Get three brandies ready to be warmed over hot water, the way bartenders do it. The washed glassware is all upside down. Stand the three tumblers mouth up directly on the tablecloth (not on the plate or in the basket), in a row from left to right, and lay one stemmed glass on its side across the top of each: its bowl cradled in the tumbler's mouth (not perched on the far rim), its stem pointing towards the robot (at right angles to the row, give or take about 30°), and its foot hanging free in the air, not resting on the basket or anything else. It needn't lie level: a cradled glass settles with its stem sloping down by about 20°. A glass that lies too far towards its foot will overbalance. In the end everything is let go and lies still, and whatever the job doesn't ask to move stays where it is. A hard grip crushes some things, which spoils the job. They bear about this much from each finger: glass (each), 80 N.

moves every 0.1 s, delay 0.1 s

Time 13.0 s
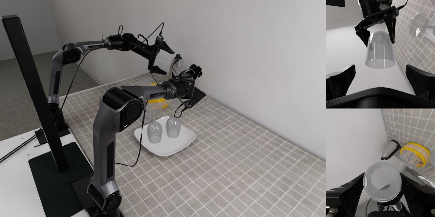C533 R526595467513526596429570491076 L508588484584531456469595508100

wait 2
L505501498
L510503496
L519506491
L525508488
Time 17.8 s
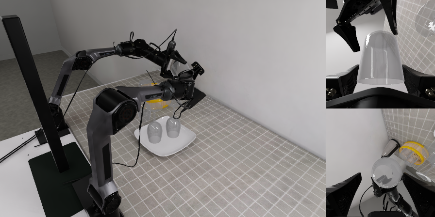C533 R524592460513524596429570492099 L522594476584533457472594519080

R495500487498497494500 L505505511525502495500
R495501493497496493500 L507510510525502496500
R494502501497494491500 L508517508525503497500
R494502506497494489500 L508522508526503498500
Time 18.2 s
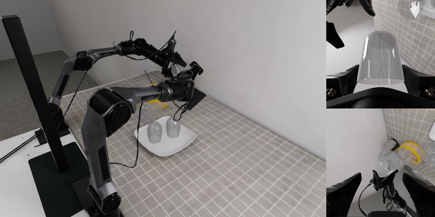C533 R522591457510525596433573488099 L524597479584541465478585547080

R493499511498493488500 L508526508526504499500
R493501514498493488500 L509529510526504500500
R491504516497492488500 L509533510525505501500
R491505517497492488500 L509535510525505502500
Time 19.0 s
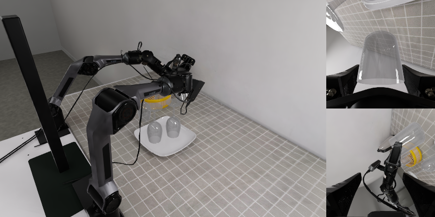C533 R517588465501525597454586478099 L527620484577560479485550585080

R492504517498492488500 L509534510524508502500
R492505517499492488500 L509534509524509502500
R492505517499492488500 L508531509524510502500
R492505516499493487500 L508530508524510501500
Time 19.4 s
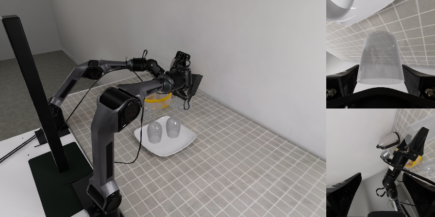C533 R513587470496525597467591475099 L529634486572568486493527596080

R493505515499493488500 L507527507521509501500
R495505513499494489500 L507523506517508500500
R497505510499496491500 L505517505513506500500
R498506507499497493500 L504514504508503499500
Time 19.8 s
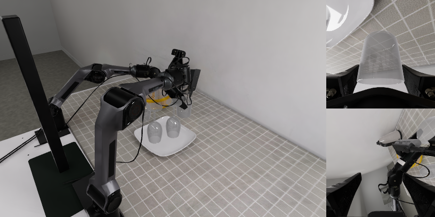C533 R511586474492526596479594473099 L530644487569572493504507600080

R499506506499497494500 L503511504505501499500
R500506505499498495500 L503511503503501499500
R500506505499498496500 L502511502
R500506505499498496500 L502511502
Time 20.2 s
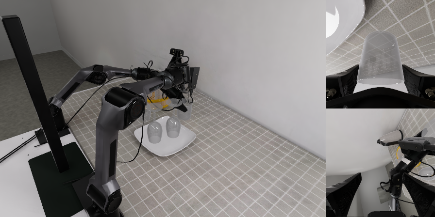C533 R510586475490526596485595473099 L531648488569572494506502600080

R501506504499499497500 L502507502
R501506503499499497500 L502507501
R501506503499499497500 L501507501
R501506504499499497500 L501508501
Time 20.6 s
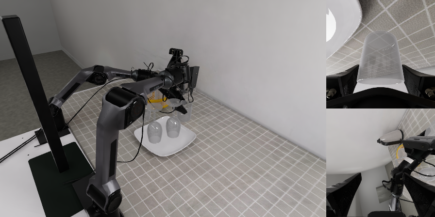C533 R509586476490526596486595473099 L531650488569572495507501600080

R501506504499499497500 L501506501
R501505503 L501504501
R501504502 L500504501
R501504501 L500504501
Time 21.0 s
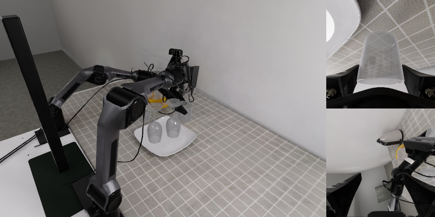C533 R509587477489527596488595472099 L531651488570571495507500600080

R501504501 L500504501
R501503501 L500504501
R501502501 L500504501
L500504501
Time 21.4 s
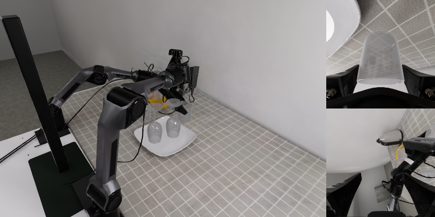C533 R510588477489527596489595472099 L531651488570571495507500600080

L500504501
L499503501
L499503500
L499503500
L499503500
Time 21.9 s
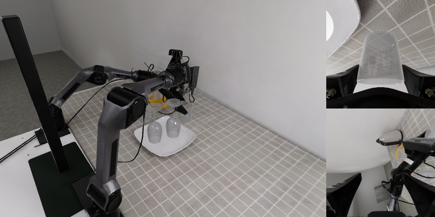C533 R510588477489527596490595471099 L531651488570571495507500600080

L499503500
L499503500
L499503500
L499503500
L499502500
L499502500
L499502500
L499502500501500501520
L499502500501500501520
L500500500501500500511
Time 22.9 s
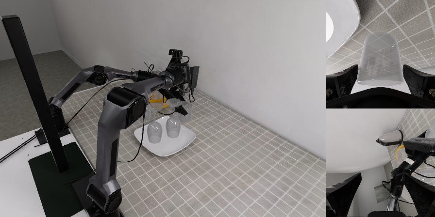C533 R510588477489527596490595472099 L531652488570572495507500600092

L501495500
L502493499
L502493500
L502489499
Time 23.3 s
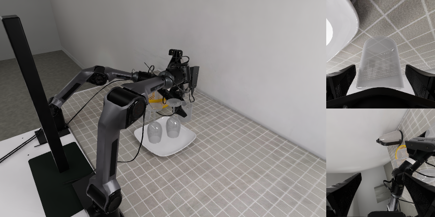C533 R510588477489527596490595472099 L531654488569572495507500600098

L503484499
L505474499
L506465499
L506462500
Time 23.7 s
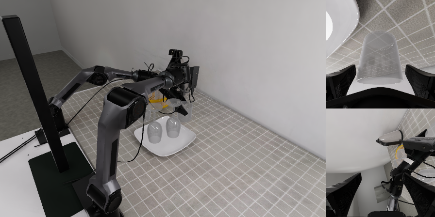C533 R510588477489527596490595472099 L532649489570572496506499600098

L504466500
L497473507
L492478514
L484481524499499502500
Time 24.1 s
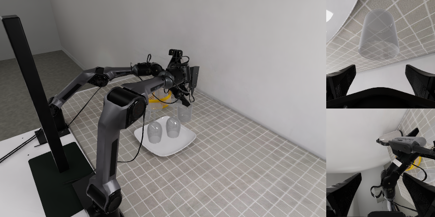C533 R510588477489527596490595472099 L533637489571571496507499600098

L479480533499498502500
L481483529
L478486527499496501500
L473489526499494502500
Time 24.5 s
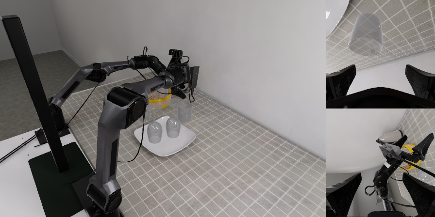C533 R510588477489527596490595472099 L528631498569572497504500600098

L472488526499494502500
L471486528499493501500
L468487531499491501500
L467489531499490502500
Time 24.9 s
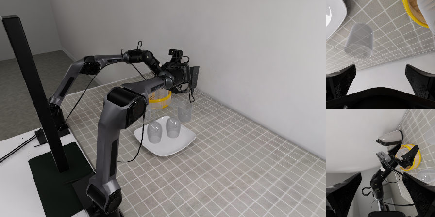C533 R510588477489527596490595472099 L518628505567575501498501600098

L466491530500490502500
L464493529500490502500
L463495529500491502500
L463497529500491502500
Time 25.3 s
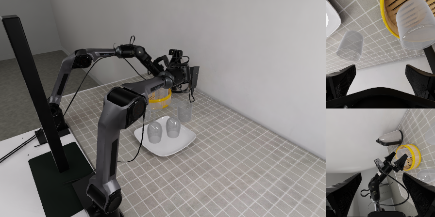C533 R510588477489527596490595472099 L507626514564577507487501599098

L463499529500490502500
L463500529500490502500
L463503529500490502500
L462505529500490502500
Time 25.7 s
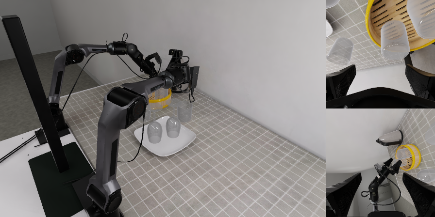C533 R510588477489527596490595472099 L494626522560579513477501597098

L463506528500490502500
L466507526500491502500
L472507523500492501500
L477506520500493501500
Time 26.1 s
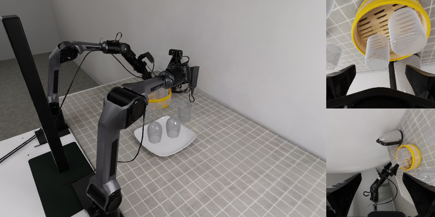C533 R510588477489527596490595472099 L483628530556581519468500595098

L481505517500494501500
L484504514500495501500
L488503511500497500500
L490502510500497500500
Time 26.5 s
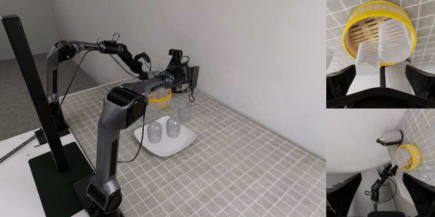C533 R510588477489527596490595472099 L477630535554582522462500593098

L491502509
L492502508500497500500
L492502508
L492502508
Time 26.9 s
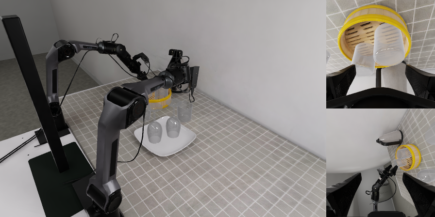C533 R510588477489527596490595472099 L474631537553582523460500592098

L493502508500498500500
L495501506
L497499503
L498499502
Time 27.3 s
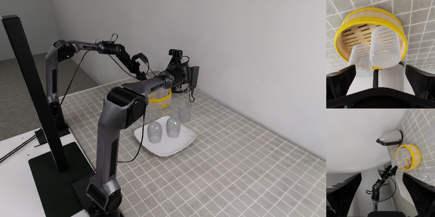C533 R510588477489527596490595472099 L473632538552582524458500591098

L498499502
L498500503
L499500502
hold
hold
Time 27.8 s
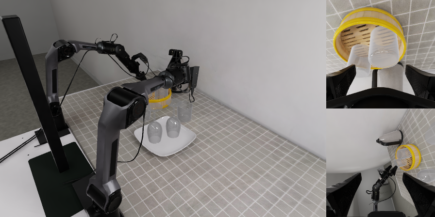C533 R510588477489527596490595472099 L472632539552582524458500591098

hold
L502506501
L504513502
L506520503
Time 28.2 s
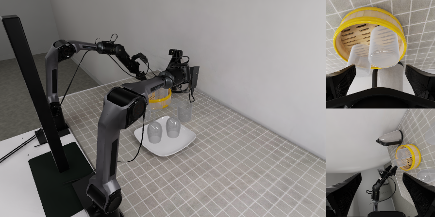C533 R510588477489527596490595472099 L473632539552582524458500591098

L507525503
L507526503
L506522502
L505518501
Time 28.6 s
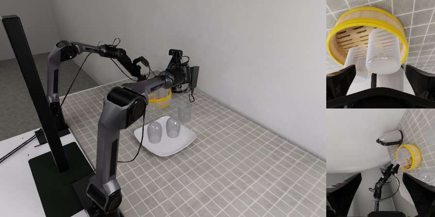C533 R510588477489527596490595472099 L474638540553581525457500590098

L505515500
L504514500
L504514500
L503515500
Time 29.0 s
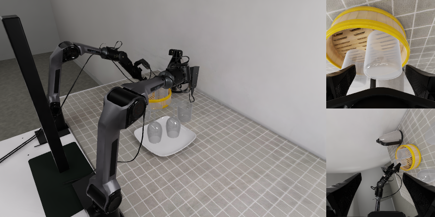C533 R510588477489527596490595472099 L475641541553581525457500590098

L503514500
L503511499500500501495
L502508499500500501495
L502507499500500501490
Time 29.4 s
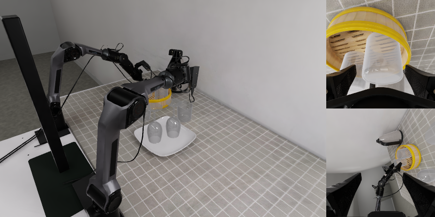C533 R510588477489527596490595472099 L476644542553581525457500590095

L501506498500501501490
L501507498499501502490
L501506498499501502490
L501505498499501501490
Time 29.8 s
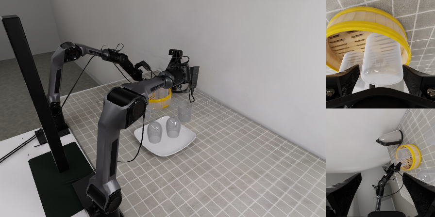C533 R510588477489527596490595472099 L476645542553581525457500590081

L501502498500501501490
L501501498500501501490
L501501498500500501495
L501501498500500501495
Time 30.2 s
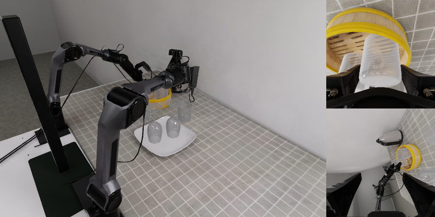C533 R510588477489527596490595472099 L476645542552581525457500590076

L501501498500500500495
L501501499499500500505
hold
hold
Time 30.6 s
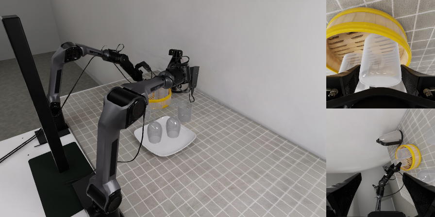C533 R510588477489527596490595472099 L476645542552582525457499590076

hold
hold
L500495499
L500488499
L500473499
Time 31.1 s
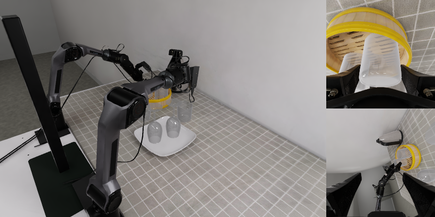C533 R510588477489527596490595472099 L476645542552582525457500590076

L500459500
L496447500499497495500
L493440498498494491500
L488441493494490487500
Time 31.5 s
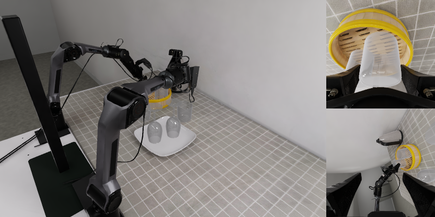C533 R510588477489527596490595472099 L476638539550584520458503591076

L486444488490488484500
L485448485487487483500
L485453482485487483500
L487457481484487483500
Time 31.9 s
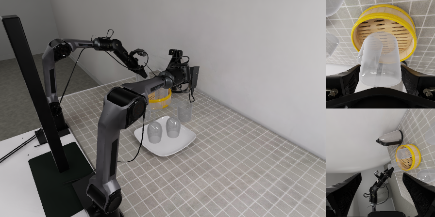C533 R510588477489527596490595472099 L473623533559579516450520584076

L489458480483488483500
L492459481483489483500
L494460481483489483500
L497462481482490484500
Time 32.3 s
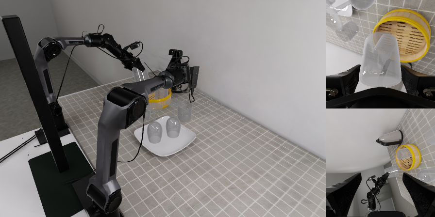C533 R510588477489527596490595472099 L470613524569572508447544572076

L500463480481491484500
L502465481480492485500
L504467481480493485500
L506469482479494486500
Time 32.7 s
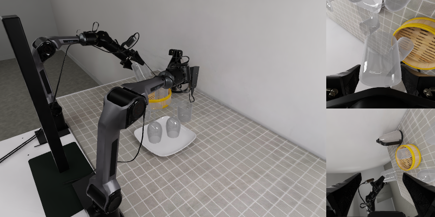C533 R510588477489527596490595472099 L472604516579562498449566555076

L508471483479495487500
L511474483478496488500
L513476484477497489500
L516479485477497491500
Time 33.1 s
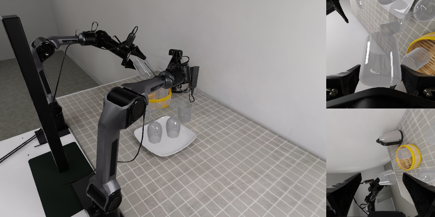C533 R510588477489527596490595472099 L475598510585551488456583535076

L518482485476498492500
L521482487476499492500
L522482489477499492500
L524483490477499492500
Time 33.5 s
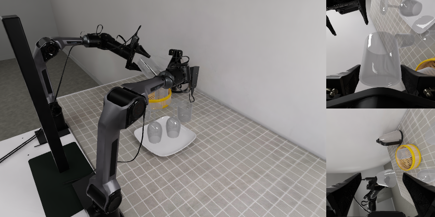C533 R510588477489527596490595472099 L482596505588541477460591509076

L525485491476499493500
L526486494476500493500
L525487496478500494500
L517487498484500495500
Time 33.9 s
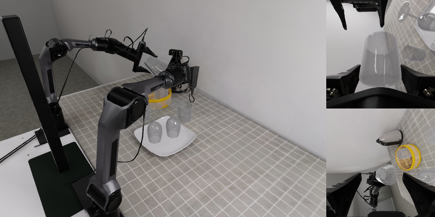C533 R510588477489527596490595472099 L491596502590530468464592484076

L514487498487500495500
L512487499489500495500
L511487499490500496500
L509487500491500496500
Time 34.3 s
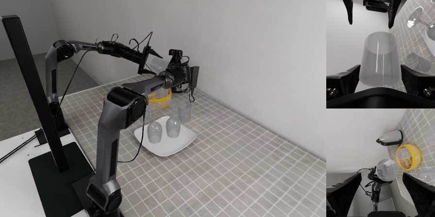C533 R510588477489527596490595472099 L497598501591523465465589470076

L507486500492500496500
L504485500495500496500
L504486500496500496500
L504486500495500496500
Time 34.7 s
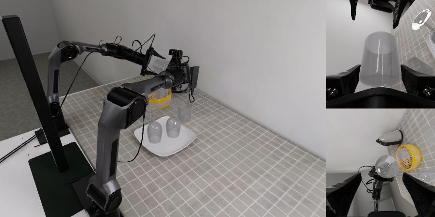C533 R510588477489527596490595472099 L500599501591520463466586462076

L506487500494500496500
L503486500496500496500
L501485500498500496500
L498484500499500496500
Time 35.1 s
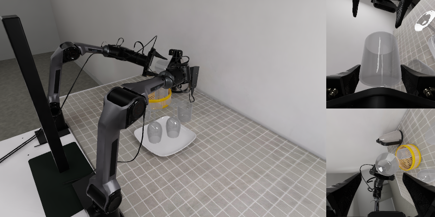C533 R510588477489527596490595472099 L502600501591518462466584458076

L498483500500500497500
L498484500500500497500
L497484500500500497500
L497487500501500497500
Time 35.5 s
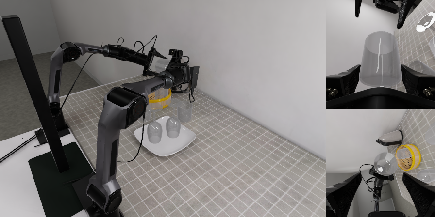C533 R510588477489527596490595472099 L503599501591517462467584457076

L497489500
L498492501
L499495502
L500498502
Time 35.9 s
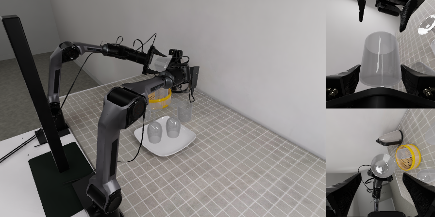C533 R510588477489527596490595472099 L502596501591515462468585457076

hold
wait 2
R499503508
R498505517
R496507525
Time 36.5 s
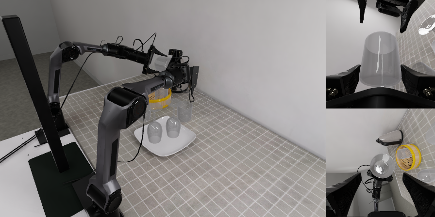C533 R509588478488527595490595472099 L502595501591515462469585457076

R498508527
R499507524
R501505520
R501503516
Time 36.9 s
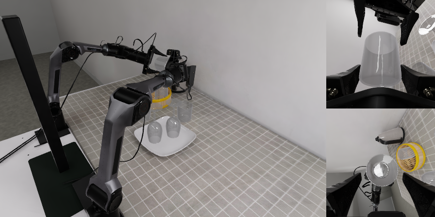C533 R507591487487528595490595471099 L502595501591515462469585458076

R502502513
R502502510
R502502509
R502502509
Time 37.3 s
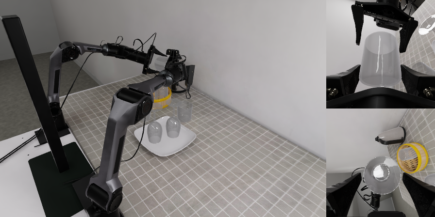C533 R507592491487528595490595471099 L502595501591515462469585458076

R501502510
R501502509
R502501506
R503500503
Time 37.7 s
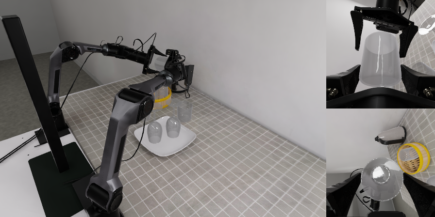C533 R506593493487528595490595471099 L502595501591515462469585458076

R503499501500502499495
R503499501500502499495
R503499501501501500490
R502498500501501500490
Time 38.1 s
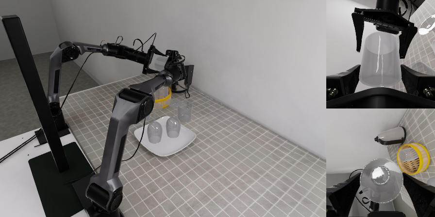C533 R507593494488528595490595470093 L502595501591515462469585458076

R502498500501501500490
R502499500500501500490
R501499500500500500490
R500499500500500500490
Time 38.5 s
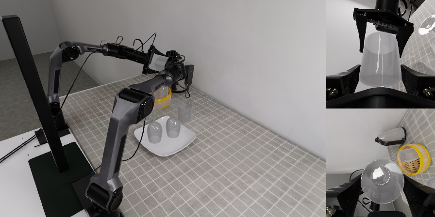C533 R507593494489528595490595471080 L502595501591515462469585458076

R500500500500500500495
R500500500500500500495
R500500500500500500495
R500500500500500500505
